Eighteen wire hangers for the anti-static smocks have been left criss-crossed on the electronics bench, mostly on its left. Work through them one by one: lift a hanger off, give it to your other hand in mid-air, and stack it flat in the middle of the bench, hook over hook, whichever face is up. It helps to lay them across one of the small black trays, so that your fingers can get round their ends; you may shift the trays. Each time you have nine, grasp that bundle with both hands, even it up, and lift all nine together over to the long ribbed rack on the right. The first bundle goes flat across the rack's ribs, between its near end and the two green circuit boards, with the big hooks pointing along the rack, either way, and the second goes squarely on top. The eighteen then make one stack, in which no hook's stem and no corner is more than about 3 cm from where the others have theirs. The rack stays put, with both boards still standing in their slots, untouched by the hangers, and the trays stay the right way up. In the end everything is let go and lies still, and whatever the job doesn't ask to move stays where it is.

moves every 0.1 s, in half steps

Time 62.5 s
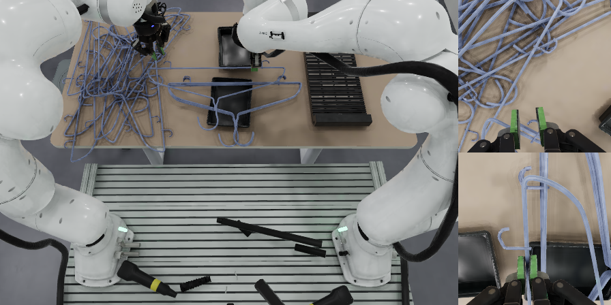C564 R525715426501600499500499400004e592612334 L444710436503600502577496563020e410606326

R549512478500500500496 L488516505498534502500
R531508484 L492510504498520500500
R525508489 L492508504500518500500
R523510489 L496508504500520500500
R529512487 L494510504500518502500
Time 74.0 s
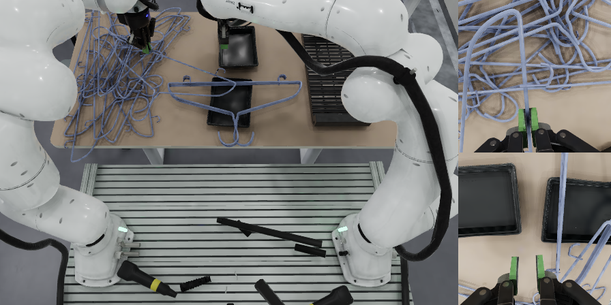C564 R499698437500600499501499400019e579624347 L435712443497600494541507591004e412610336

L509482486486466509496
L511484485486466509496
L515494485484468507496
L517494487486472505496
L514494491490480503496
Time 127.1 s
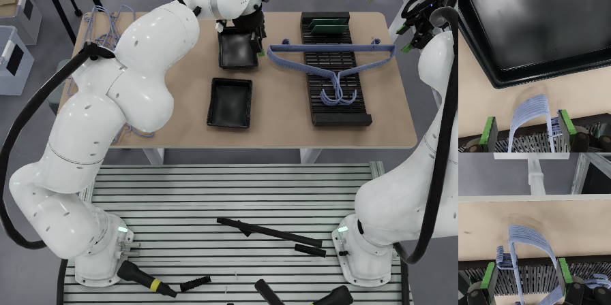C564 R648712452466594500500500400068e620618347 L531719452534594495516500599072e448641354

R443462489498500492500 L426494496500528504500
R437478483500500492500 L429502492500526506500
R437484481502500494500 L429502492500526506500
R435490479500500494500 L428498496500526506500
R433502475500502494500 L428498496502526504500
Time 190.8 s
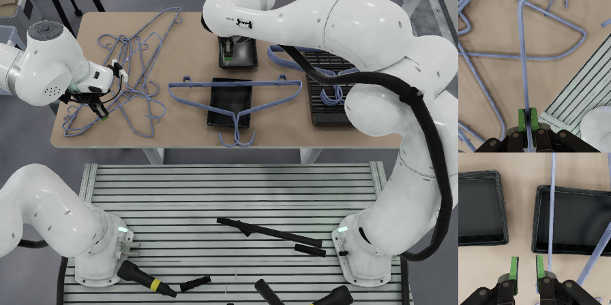C564 R501704431500600501501501400019e579618339 L407716384500600500560500420004e361617277

R471494512 L526496531500536500496
R492500506 L526496531500538500496
R506502502 L530496535498538500496
L532496538500536500496
L534496540500536500496
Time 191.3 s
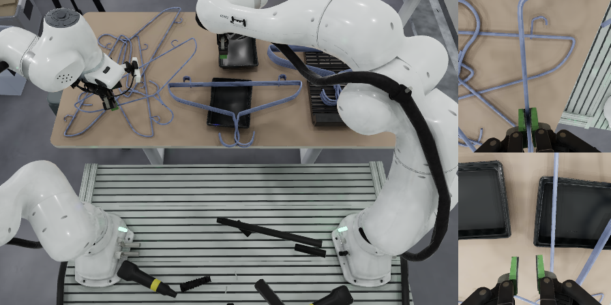C564 R499703432500600500501500400019e576621341 L415715392499600500529500404004e361614289

L536498540500536500496
L536496542498534500496
L540496542498534500496
L540496542498534500496
L540496542500532500496
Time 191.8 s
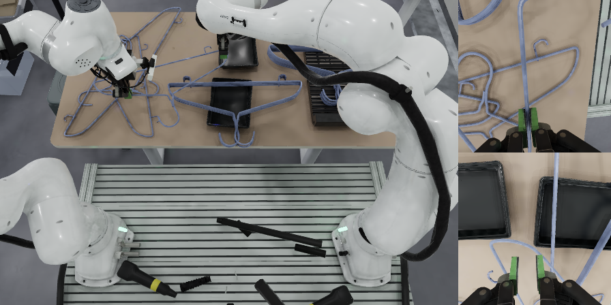C564 R499703432500600500501500400019e576620341 L425714402499600500496500400004e367610303

L523498527500518500496
L521498523500514500496
L519498521498518498496
L525498527498518498496
L515500517500510500496
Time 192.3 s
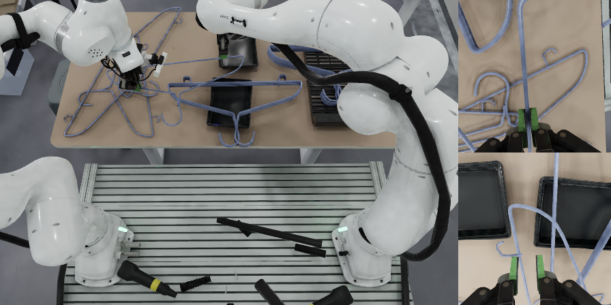C564 R499703432500600500501500400019e576620341 L431713407499600500481500402004e372608310

L513500511500506500496
L510500509500508500496e516494509
L515500513500508500496
L513500513500506500496
L512500509500506500496
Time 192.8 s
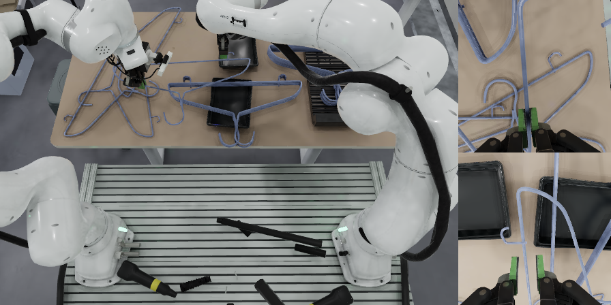C564 R499703432500600500501500400019e576620341 L434713409499600500474500403004e376607312

L510500509500506500496
L513500511500506500496
L508500510
L502500506
hold
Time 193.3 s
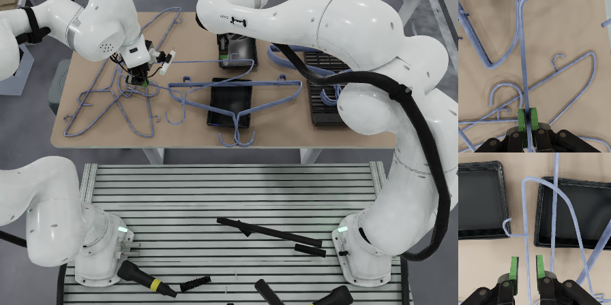C564 R499703432500600500501500400019e576620341 L436713411499600500471500404004e377606313

hold
hold
hold
hold
hold
R498518502
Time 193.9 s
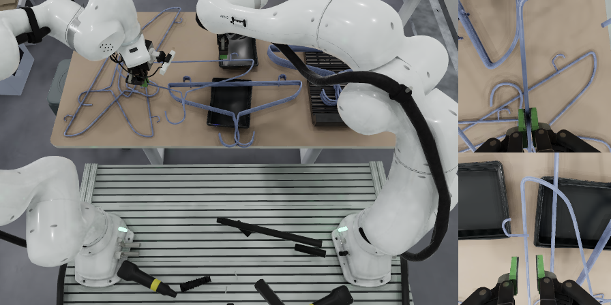C564 R499704432500600500501500400019e576621341 L436713411499600500471500404004e377606314

R498536504
R496544504
R498534502
R500520500
R500516500
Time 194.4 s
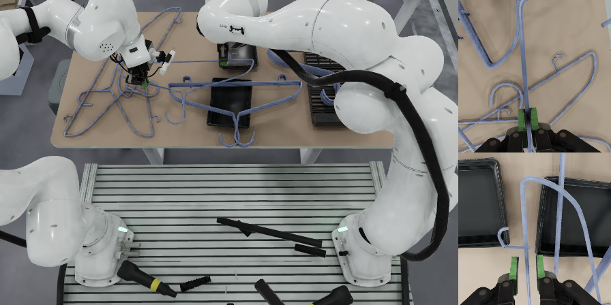C564 R498712432500600500501500400019e576622342 L436713411499600500471500404004e377606314

R498510502
R498504502
hold
hold
R500500500498500500480
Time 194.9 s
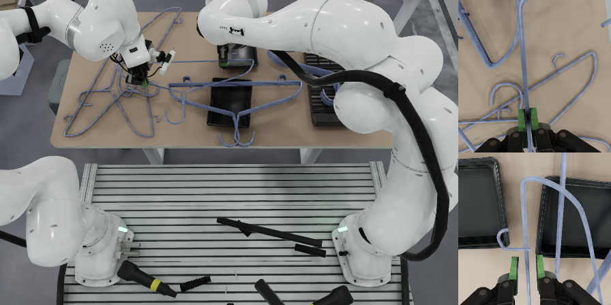C564 R498713432500600500501500400018e575622342 L436713411499600500471500404004e377606314

R500500500498500500480
R500500500498500500482
R498500500500498500492
L500500500500500500516
L500498500500500500516
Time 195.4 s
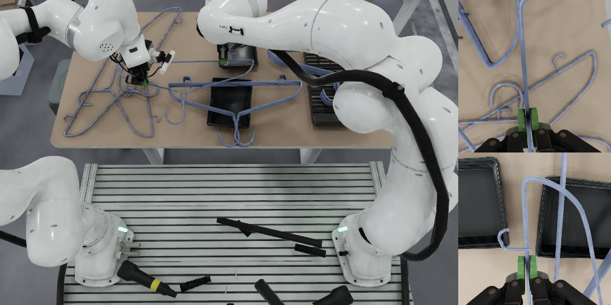C564 R498713432500600500502500400004e575622342 L436713411499600500471500404009e377606313

L494470498500490500515
L488440495500480500506
L488444493500486500500
L473476489500478500500
L461500486500466500500
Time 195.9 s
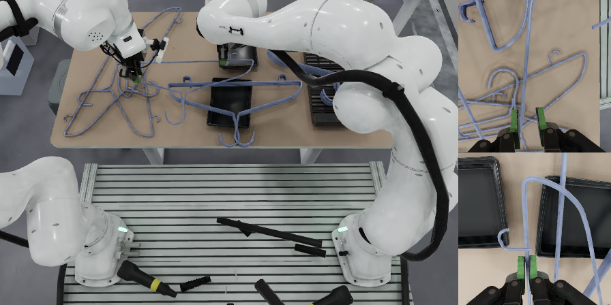C564 R498713432500600500502500400004e576622342 L432705410499600500489500401020e373607309

R522500495 L449500485500462500500
R543502488 L449502483500462500500
R559500483 L455516482500462500500
R555500481500500502496 L459522484502462500500
R551502481 L457526486502462500500
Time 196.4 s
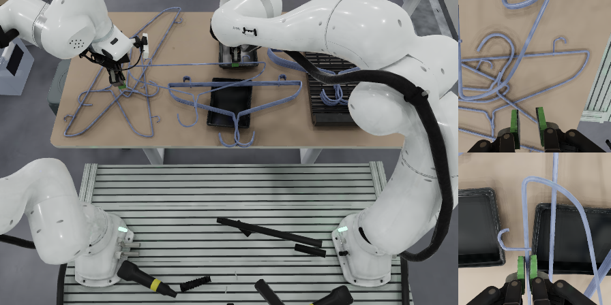C564 R509713429501600499501499400004e581617337 L419707406499600499525499403020e369609302

R551504481 L457528486502462500500
R553502481 L461528486502462500500
R553502481500500502496 L461528486502462500500e511496473
R553504483 L459528486502462500500e513496475
R553508483 L459530488502460500500
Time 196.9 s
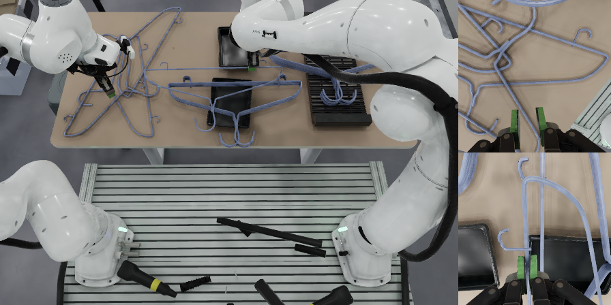C564 R523714425500600499501499400004e588611331 L408715403500600500558500418020e370608296

R547510484 L465528490500464500500
R539508484 L470522492500472500500
R531506488500500502496 L474518493500476500500
R518504493 L486512497502486500500
R514506493 L490510497502490500500
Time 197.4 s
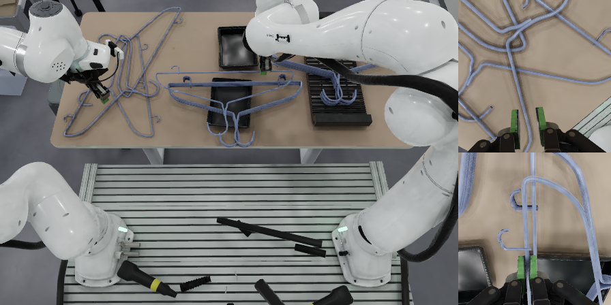C564 R531715423499600499501499400004e592609328 L402719401500600500574500433020e371608293

R512506493 L490510497500490500500
R516506493 L484512495500488500500
R516504495 L486510497500490500500
R516504493 L488510497502490502500
R514504493 L488510499500490502500
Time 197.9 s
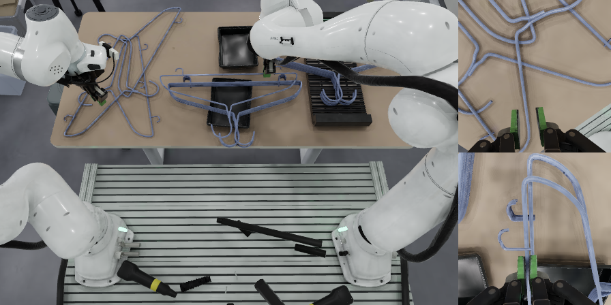C564 R534717422500600499501499400004e593608326 L398721400500600500580500440020e371608293

R514504495 L490510499500490500500
R508502498 L494506498
R504502498
hold
hold
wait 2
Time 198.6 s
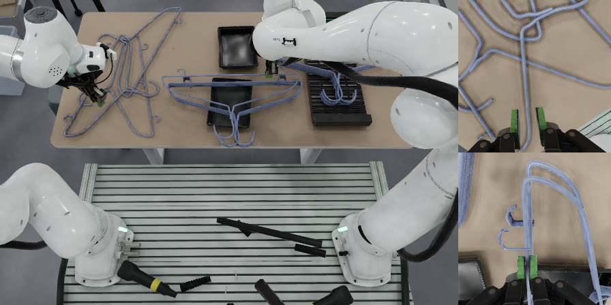C564 R536717422499600499501499400004e594608326 L397722400500600500582500443020e372608293

hold
hold
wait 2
R512510495 L500520500
R522520493 L500540500
R522526493 L500552502
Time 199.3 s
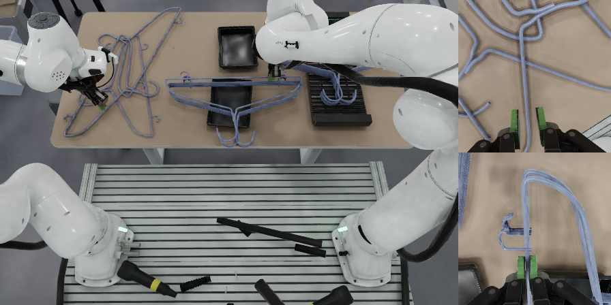C564 R538720420499600499501499400004e594607325 L397727399500600500582499443020e373607295

R512522497 L502548504
R502516498 L500536504
R500514500 L500532502
R500508502 L500522502
R500504502 L500518502
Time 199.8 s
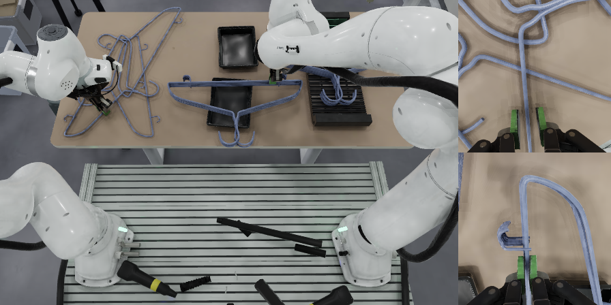C564 R539723420499600499501499400004e594607325 L397735400500600500582500443020e377605301

R500502502500500502516 L500510502
R500502502500500502516 L500506502
R500502502500500500515 L500504502
R500502500500500500507 L500506502
R500482500 L500506502500500500480
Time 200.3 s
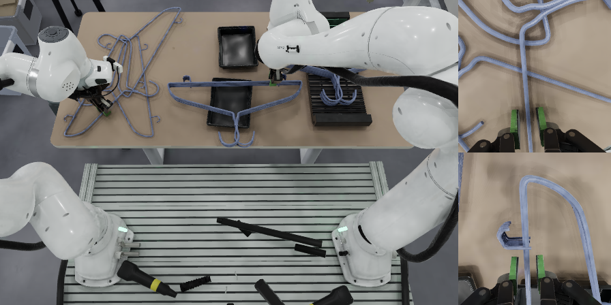C564 R539723420498600499501499400020e595607325 L397737400500600500582500443019e378605302

R500462500 L502504500500502500480
R486444505 L500504500500500500483
R472442509 L502504498500500500492
R457462516 L502504498
R455478518 L502504498
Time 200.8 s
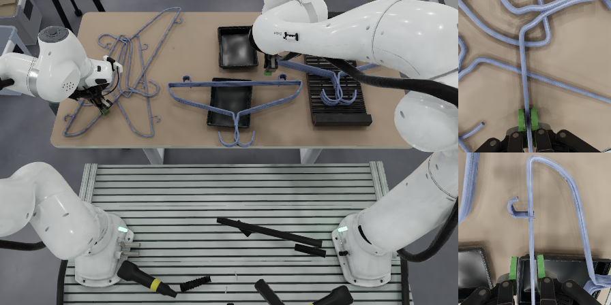C564 R533711422498600499501499400020e594607325 L397736400500600500582500443004e378605302

R453488520 L502482498
R453486520500500498500 L502460498
R457484516 L498432500500502502496
R463488516 L490424501500504502496
R469492514 L494430498500506502496
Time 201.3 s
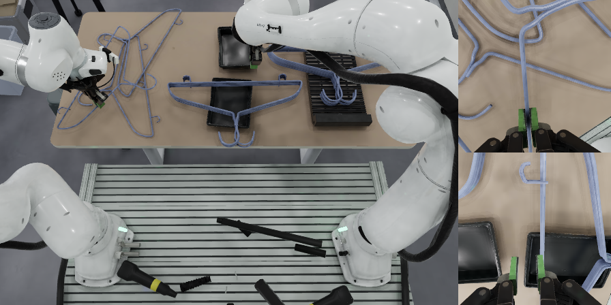C564 R522708427498600499501499400020e588611331 L397724400500600500580500441004e373607294

R463490516 L510446497500520500496
R455486518 L524456499498534500496
R451484521500500498500 L538474500498538500496
R453484520 L542482504500538502496
R451486521 L546492506500538500496e507496516
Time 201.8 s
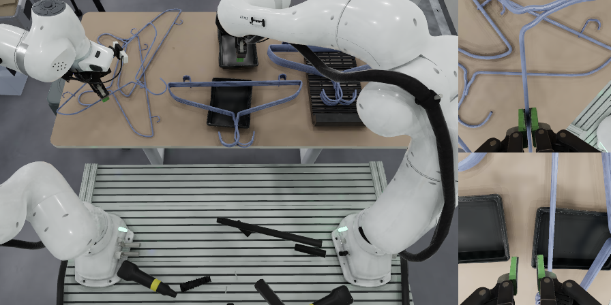C564 R510705431499600500502500400020e583616337 L406717400500600500558500418004e369609293

R451486521 L544492508500538500496e509494520
R451486521500502498500 L545492514500538500496
R453484520 L547490516500538502496
R471490512 L549490518498536500496
R492496504 L549492520498536500496
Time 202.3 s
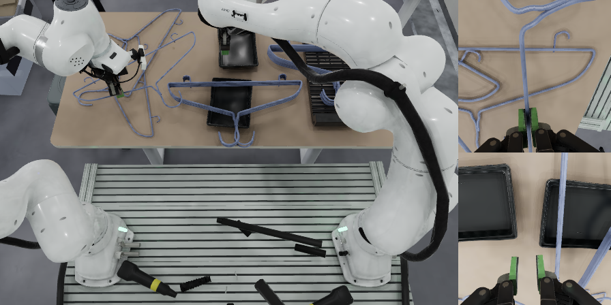C564 R500702435500600499501499400020e576622342 L418715403499600500525500403004e372608300

R504500502 L553492521498538500496
L553492523500538502496
L553492525500536500496
L553492525500534500496
L531496516500518500496
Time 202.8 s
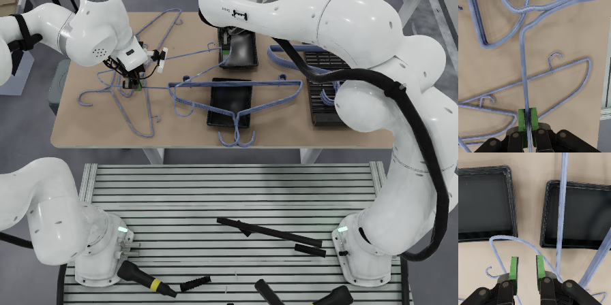C564 R500702435500600500501500400020e576622342 L432713408499600500493500400004e378606308

L527496515500516500496
L527494515500520500496
L535494516498520500496
L521496513498510502496
L514496509500506500496
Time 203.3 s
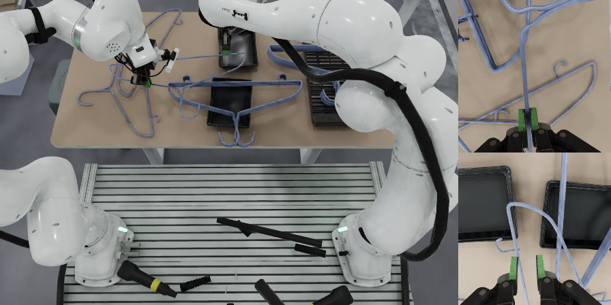C564 R500702435500600500501500400020e576622342 L439713411498600500480499402004e383605313

L512494507500508498496
L518496505500508500496
L514498507500508500496
L514498507500508500496
L514496507500506500496
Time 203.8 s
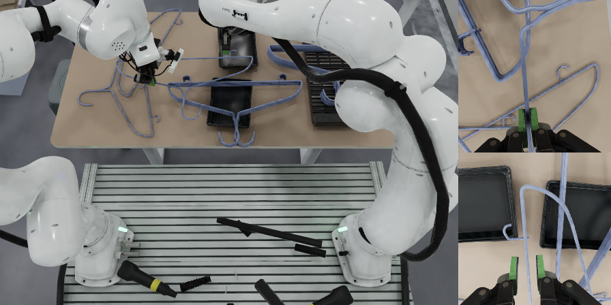C564 R500702435500600500501500400020e576622342 L442713412499600500472500404004e385604314

L512496507500506500496
L510496505
L502498504e512498499
Le510498497
hold
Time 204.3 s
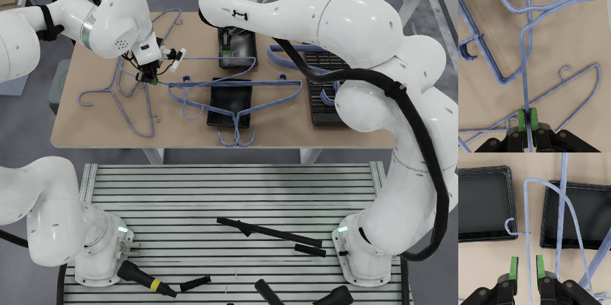C564 R500702435500600500501500400020e576622342 L444712412499600500470500405004e387604314

hold
hold
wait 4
R500520498
R500540498
R500546500
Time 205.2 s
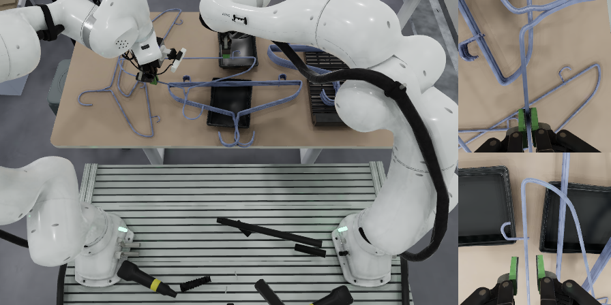C564 R501707435500600499501499400020e576622342 L444712413499600500470500404004e388604314

R498536502
R498524502
R500520502
R498512502
hold
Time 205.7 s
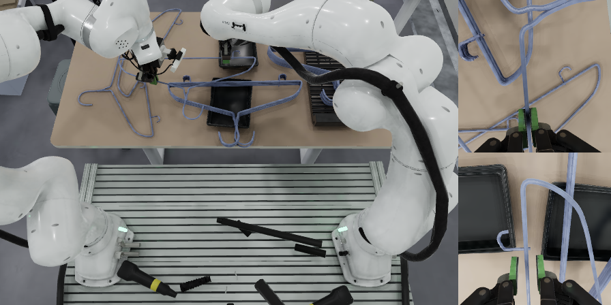C564 R500712435500600500501500400020e576623343 L444712413499600500470500404004e388604314

hold
hold
R500500500500500498480
R500500500500500498480
R500500500500500500482
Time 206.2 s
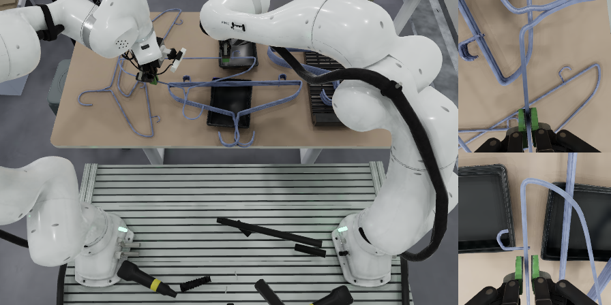C564 R500712435500600500501500400006e575623343 L444712413499600500470500404004e388604314

R500500502500500500491
L500500500500500500516
L500500500500500500516
L500470508500492500515
L501442516500484500506
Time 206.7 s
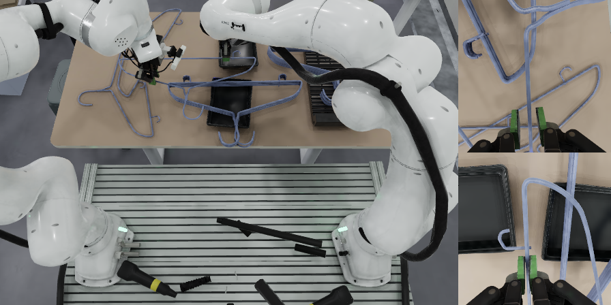C564 R500712435500600500501500400004e575623343 L444709414499600500474500403020e388604314

L499444514498486502500
L497476528498480502500
L500500548500470500500
R520502491 L499500566502464500500
R541502484 L499500562500464500500
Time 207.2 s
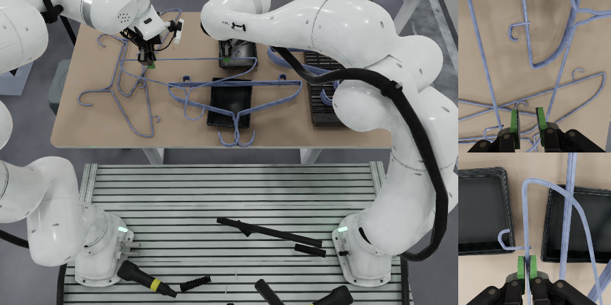C564 R503713434501600499501499400004e576622342 L443703424499600500500500400020e397604317

R555500479 L499504558500466500500
R553498479 L499508560500466500500
R549504478 L501512560500466502500
R549504478 L497518560500466502500
R551502479 L497522556500466500500
